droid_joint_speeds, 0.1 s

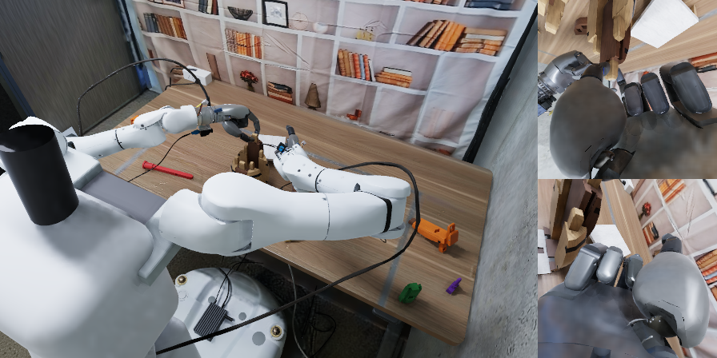R joints 24 -60 -114 -122 137 27 -31, 614 -71 196, 62 78 9, -14 0 99, 52, tips -67 -133 233, -64 -198 232, -28 -136 138, -7 -141 132, 7 -152 120. L joints 39 48 37 -128 25 28 -16, 538 11 208, 9 -50 -86, 100 6 8, 9, tips -59 157 216, -60 177 217, -32 148 126, -15 158 120, 5 162 111. Camera -231 -439 965, 60 31 -73, 46 -89 0

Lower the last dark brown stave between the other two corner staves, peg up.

[0.00, 0.00, 0.00, 0.00, 0.00, 0.00, 0.00, 0.42, 0.000, 0.000, 0.000, 0.000, 0.000, 0.000, 0.000, 0.000, 0.000, 0.000, 0.000, 0.000, 0.000, 0.000, 0.000, 0.04, 0.00, 0.03, 0.08, 0.01, -0.05, 0.04, 1.00, 0.000, 0.000, 0.000, 0.000, 0.000, 0.000, 0.000, 0.000, 0.000, 0.000, 0.000, 0.000, 0.000, 0.000, 0.000]
